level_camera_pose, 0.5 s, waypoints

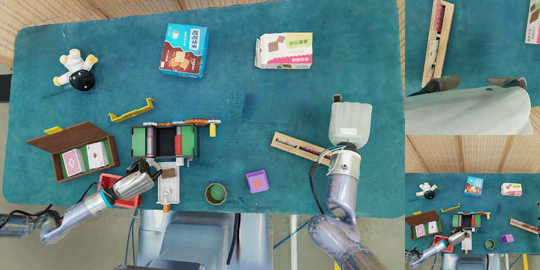R 208 748 109, -6 99 15, 10 -14 98, 41, tips -6 95 118, -20 137 141, -25 92 89, -46 87 89, -60 89 72. L -341 812 -1, -4 89 45, 100 3 4, 34, tips 25 94 113, 48 132 134, 43 85 81, 56 87 66, 71 88 55. Camera 906, -19 98 10, 98 19 0
R552687277494599515510486598041t500500500i500500500m500500500r500500500l500500500 L415703250496589545600503504034t500500500i500500500m500500500r500500500l500500500

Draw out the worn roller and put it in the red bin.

R552687277494599515510486598046t500500499 L415706249495589545600504502040t500500499
